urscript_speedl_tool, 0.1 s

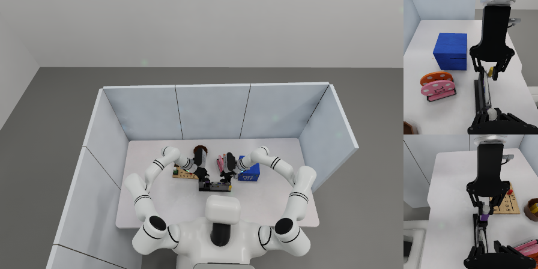R 92 1227 550, -50 87 2, 5 0 100, 25. L 10 1234 557, 54 84 -2, -3 0 -100, 19. Camera 1381, -1 82 57, 100 2 0

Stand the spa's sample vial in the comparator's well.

speedl(in_tool([0.000, 0.000, 0.000, 0.00, 0.00, 0.00]), a=5) # right
rq_move(149) # right
speedl(in_tool([-0.007, 0.000, 0.027, 0.00, 0.00, 0.00]), a=5) # left
rq_move(255) # left
